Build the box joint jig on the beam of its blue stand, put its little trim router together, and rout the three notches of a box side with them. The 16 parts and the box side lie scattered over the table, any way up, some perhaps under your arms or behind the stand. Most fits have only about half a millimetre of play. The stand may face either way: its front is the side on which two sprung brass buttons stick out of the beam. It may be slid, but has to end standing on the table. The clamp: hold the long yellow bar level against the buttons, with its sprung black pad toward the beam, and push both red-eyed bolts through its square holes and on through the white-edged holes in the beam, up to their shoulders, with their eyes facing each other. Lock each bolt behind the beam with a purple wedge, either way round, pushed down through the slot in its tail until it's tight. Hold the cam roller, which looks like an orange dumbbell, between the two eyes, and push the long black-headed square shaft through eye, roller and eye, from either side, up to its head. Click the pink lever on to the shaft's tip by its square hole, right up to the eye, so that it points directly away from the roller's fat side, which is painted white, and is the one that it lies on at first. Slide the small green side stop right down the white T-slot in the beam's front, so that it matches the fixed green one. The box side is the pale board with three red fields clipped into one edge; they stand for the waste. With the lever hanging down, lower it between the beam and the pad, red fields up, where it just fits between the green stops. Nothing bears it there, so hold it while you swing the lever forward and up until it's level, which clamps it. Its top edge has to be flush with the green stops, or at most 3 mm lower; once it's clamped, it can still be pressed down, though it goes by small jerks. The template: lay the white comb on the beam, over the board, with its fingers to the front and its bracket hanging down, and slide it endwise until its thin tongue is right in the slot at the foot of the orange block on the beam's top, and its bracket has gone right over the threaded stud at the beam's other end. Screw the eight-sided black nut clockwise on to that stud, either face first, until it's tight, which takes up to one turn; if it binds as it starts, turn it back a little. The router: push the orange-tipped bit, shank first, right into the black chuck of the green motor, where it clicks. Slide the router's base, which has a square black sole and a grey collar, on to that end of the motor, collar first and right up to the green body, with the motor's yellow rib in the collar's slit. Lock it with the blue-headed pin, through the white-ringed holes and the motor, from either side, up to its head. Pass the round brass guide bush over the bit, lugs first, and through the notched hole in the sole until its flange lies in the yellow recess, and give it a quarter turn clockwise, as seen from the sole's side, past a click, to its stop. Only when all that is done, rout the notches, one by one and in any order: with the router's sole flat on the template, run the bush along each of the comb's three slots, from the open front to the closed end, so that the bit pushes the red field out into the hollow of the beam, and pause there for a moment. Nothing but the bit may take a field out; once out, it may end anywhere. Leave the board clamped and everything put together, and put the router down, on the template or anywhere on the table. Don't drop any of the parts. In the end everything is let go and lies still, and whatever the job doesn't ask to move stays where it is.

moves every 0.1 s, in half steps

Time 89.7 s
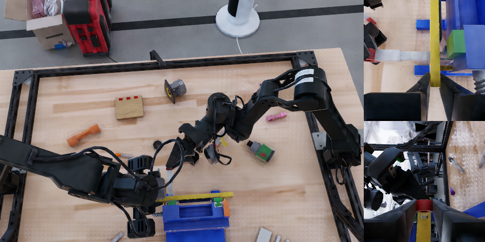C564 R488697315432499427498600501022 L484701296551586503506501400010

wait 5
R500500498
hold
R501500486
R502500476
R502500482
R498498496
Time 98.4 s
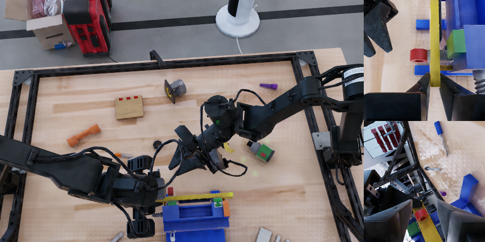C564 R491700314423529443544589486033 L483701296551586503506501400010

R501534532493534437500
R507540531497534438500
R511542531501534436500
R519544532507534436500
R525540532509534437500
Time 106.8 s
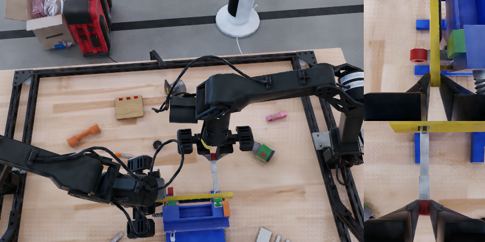C564 R517699321501597475400500495013 L483701296551586503506501400010

R501500488
R501500490
R499498490
R501500488
R501500488
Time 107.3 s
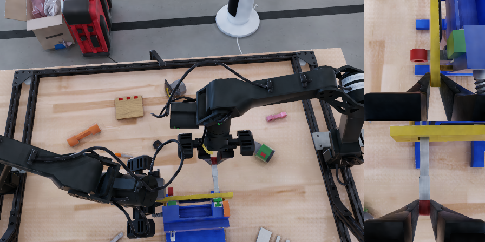C564 R517699319501597475400500495013 L483701296551586503506501400010

R501500490
R499500490
R501500494
hold
hold
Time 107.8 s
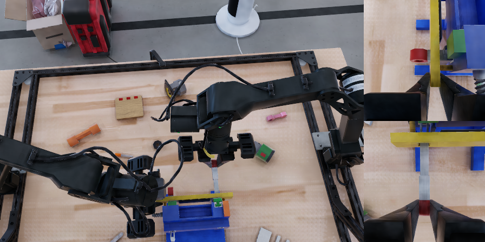C564 R517699317501597475400500495013 L483701296551586503506501400010

hold
hold
L500500500498500500514
R498500498 L500500500498500500512
R499500488 L500500500500500500510
R500500478498500502490
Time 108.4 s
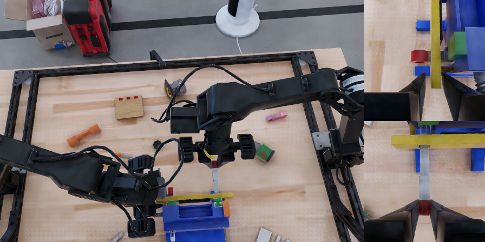C564 R517699316501597475400500495013 L484701296551586503506500400021

R500500480
R499500494
hold
hold
R501498488500500500508
R502498476
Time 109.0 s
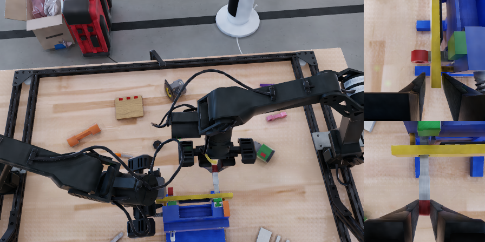C564 R517699313500597474400499495013 L484701296551586503506500400021

R503500470
R502500472
R502500480
R499500486
R501502488
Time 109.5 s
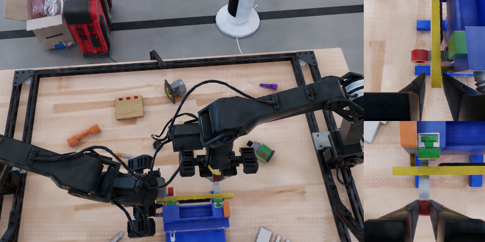C564 R518699308500597474400499495013 L484701296551586503506500400021

R501502488
R499500486
R502500482
R502500480
R502500482
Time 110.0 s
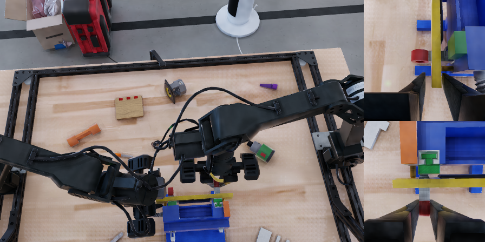C564 R518699304500597474400499495013 L484701296551586503506500400021

R499500486
R499500488
R499500488
R499500488
R499500490
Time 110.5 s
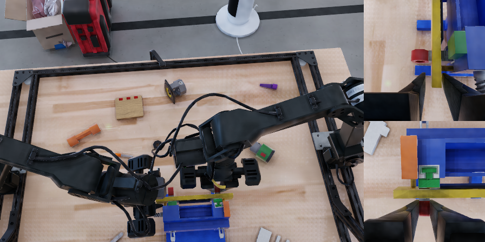C564 R518699301500597474400499495013 L484701296551586503506500400021

hold
hold
hold
hold
R500500500500500500514 L490486499
R500500500500500500511 L480470498
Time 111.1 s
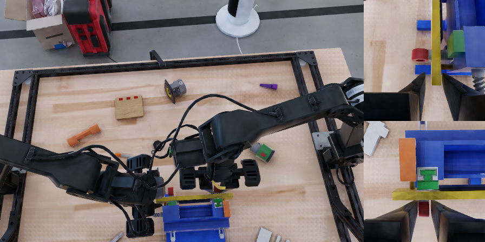C564 R518699301500597474400498496020 L482699296551586503506500400021

R500502500500500500506 L467458481506514504500
L459452468509526509500
L456466446517546515500
L460482432521562518500
R502490502 L470498431523570518500
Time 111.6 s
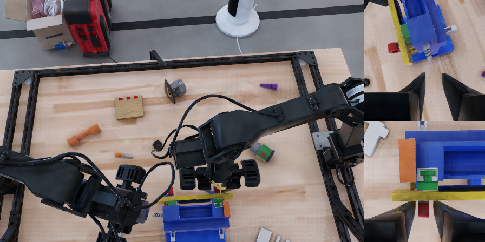C564 R518699301500597474400498496024 L473690285542591497470511405021

R501480506 L477506440521570518500
R501464510 L484512447519570518500
R503454512 L486514451517572515500
R503456510 L488518453513572515500
R501468508 L490520453513572515500
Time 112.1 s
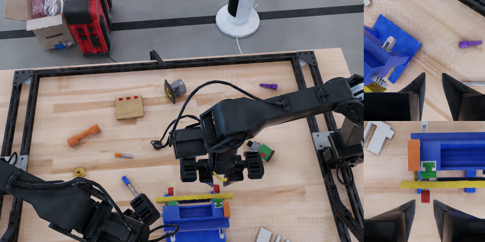C564 R519691303500597474400499496024 L470693273526596490423514438021

R499484506 L490520453511574513500
R500494502 L488520455507574513500
L490522457503574512500
L491524459503574512500
L493528463501576510500
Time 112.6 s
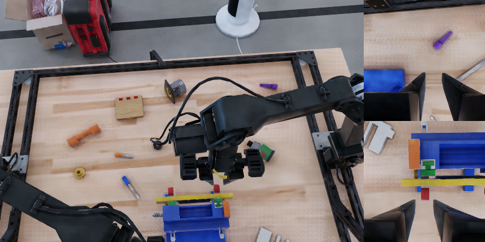C564 R518689303500597474400499496024 L467699261504599484400505505021

L495532467499574510500
L500538472495574510500
L504540474491574509500
L504550478491562507500
L500558480491548507500
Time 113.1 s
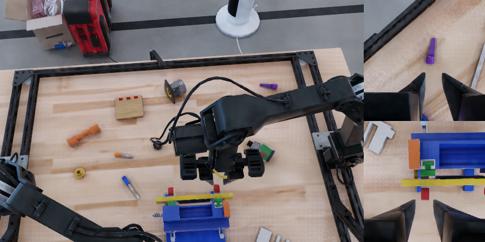C564 R518689303500597474400499496024 L467709254485597481420500560021

L497556486496524504500
L497548492498506502500
L498528498
L498510500
hold
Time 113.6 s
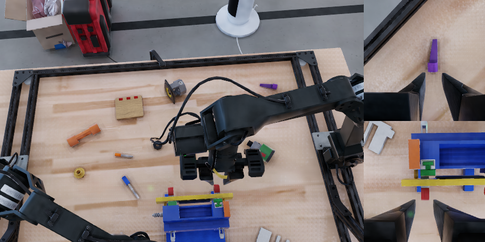C564 R518689303500597474400499496024 L467717252483597480424500565021

hold
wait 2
L498508498500500500517
L498514498502496500517
L496524498502494502510
L494530496502494502500
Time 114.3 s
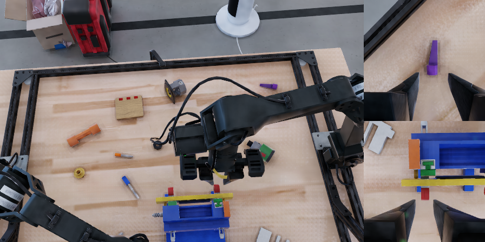C564 R518689303500597474400499496024 L466719252483597480423499564037

L494536498
L496534496
L498526496
L496522498
L498512500
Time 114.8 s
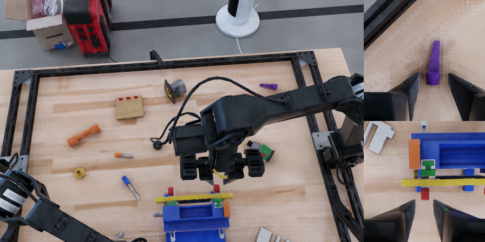C564 R518689303500597474400499496024 L465727251482597481422498563037

L500504502
hold
hold
hold
L500500500500500500463
L500502500500500502463
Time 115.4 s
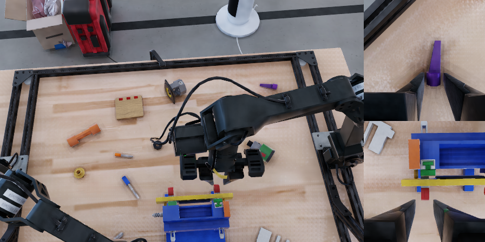C564 R518689303500597474400499496024 L465727251482597481422498563020

L500502500500500500477
L500502502500500500485
L500500500500500500485
L498500500500500500485
hold
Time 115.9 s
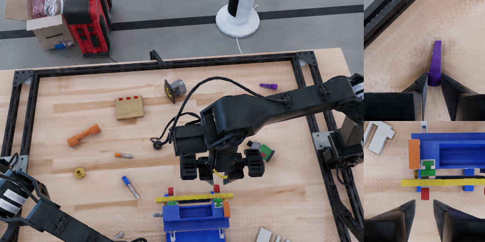C564 R518689303500597474400499496024 L465727251482596481422498562016

hold
hold
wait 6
R506486504501500506500 L502482500
R511472509503500514500 L500464498
R517468509503502516500 L510444503499506490490
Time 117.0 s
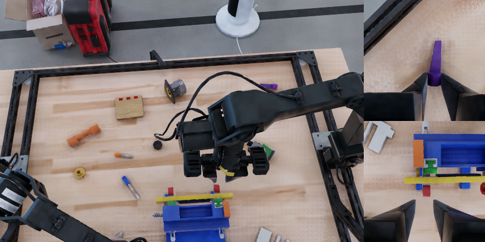C564 R519686304496597474400494496024 L465724251482596481422498563017

R517470511502502518500 L523432508498514478490
R509482507501500510500 L543438514500526458490
R504494502 L559450519503536442490
L564450521507538436490
L564446525510536435490
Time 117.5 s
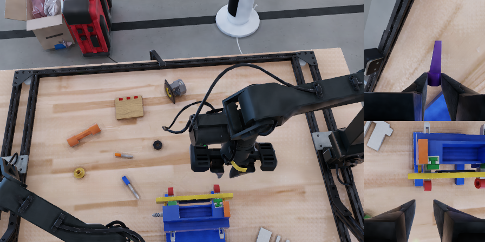C564 R521682305488596476401486496024 L478708255519597482447525581017

L560436529514532435490
L556428531518530433490
L547420536524526434490
L543414540528522434490
L533412543532516434490
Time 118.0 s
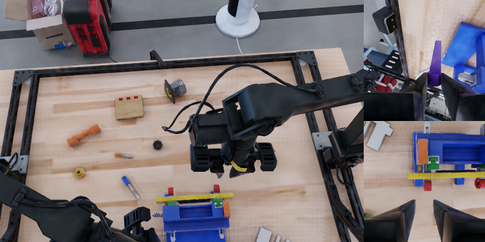C564 R521682305488596476401487496024 L490689263565575488485529595017

L526412546534510435490
L516422548536502435490
L510434545537498437490
L501474534533492447490
L496506522526490456490
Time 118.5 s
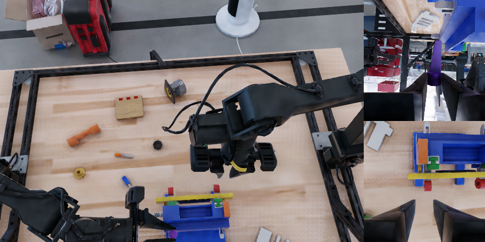C564 R521682305488596476401487496024 L494675273593536501496505600017

L495532514512494475490
L498540506505498490490
L500524504
L500508500
hold
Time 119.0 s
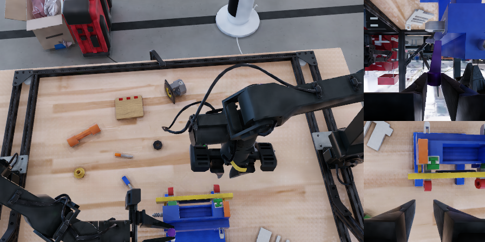C564 R521682305488596476401487496024 L493682274596526506494500600017

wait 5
L500506500
L500510500500500502490
L500512502
L500514500
L500514502
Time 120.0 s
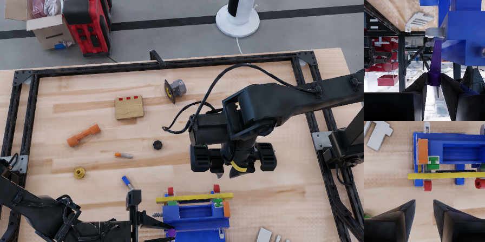C564 R521682305488596476401487496024 L493684274596526506494500600017

L500512502
L500512500
L500512502
L500512502
L500512502
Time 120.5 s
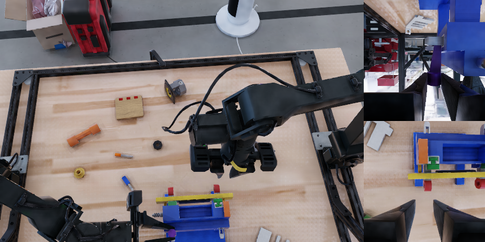C564 R521682305488596476401487496024 L493686275596526506494500600017

L500508502
hold
hold
hold
L500510500500500502508
L500518502
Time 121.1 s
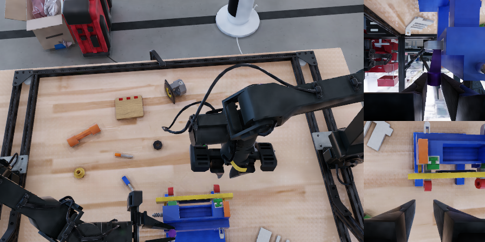C564 R522682305488596476401487496024 L493688275596527506494500600017

L500520502
L500520500
L500518502
L500512502
L500510500
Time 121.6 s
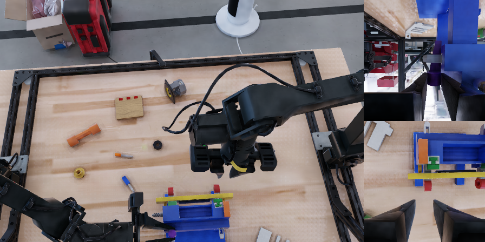C564 R522682305488596476401487496024 L493692275596527506494500600017

L500512502
L500512502
L500516502
L500514502
L500512502
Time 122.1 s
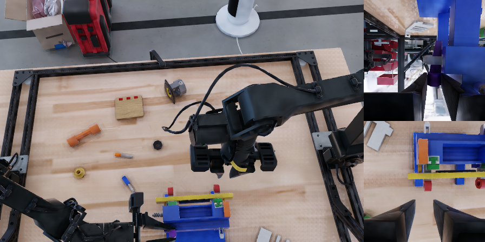C564 R522682305488596476401487496024 L493692275597525506494501600017

L498510502
L498510502
L498508502
L498510502
L498508502
L498508502
L498508502
L498508502
L500508502
L498508502
L500506502
L500506502
L498506500
L500504502
L500506502
L500504502
L498504500
L500504502
hold
L498504500
hold
L500500502
L500496502
L500496500
hold
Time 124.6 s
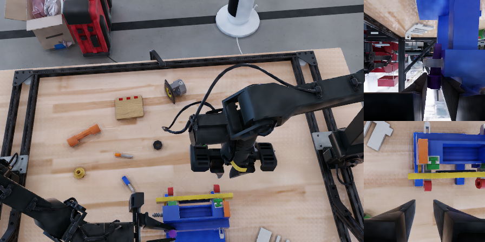C564 R521682305488596476401487496024 L493693275596527506494501600017

hold
hold
R511508487496498500513 L498500500500500500514
R520514474490494497513 L500498500500500498508
R545514466484488495508
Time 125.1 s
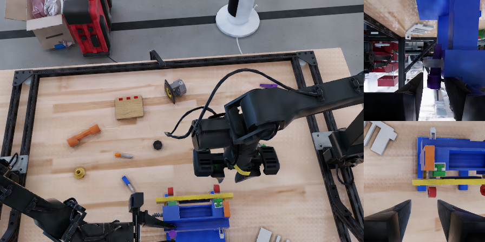C564 R523684303489596473401487494035 L493693275596526506494501600026

R565508463480484494500
R595486488478484502500
R614464510477482510500
R623462518477484516500 L482494496
R627472513477482516500 L466486493
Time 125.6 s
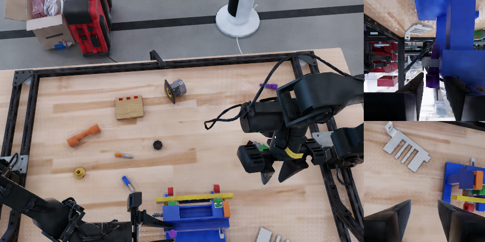C564 R550679302490587452404479483036 L491693275596527506494500600025

R608480509466500521500 L456480500482498498500
R586482509458518527500 L455472508466496497500
R527476514456540524500 L472468522446490497500
R478468522457552514500 L486470529434488496500
R441458551467558511500 L495474534426486498500
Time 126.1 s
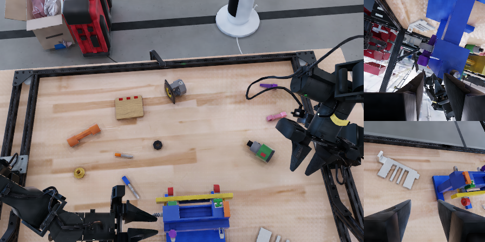C564 R560672306459563434410462520036 L483687280596528503486538592025

R428452572475562510500 L499472534426486498500
R426452592489558507500 L501486562432476500500
R429454602500556504500 L500502592437466505500
R438456613508552503500 L494522616457458508500
R444460616510548501500 L490532624473454512500
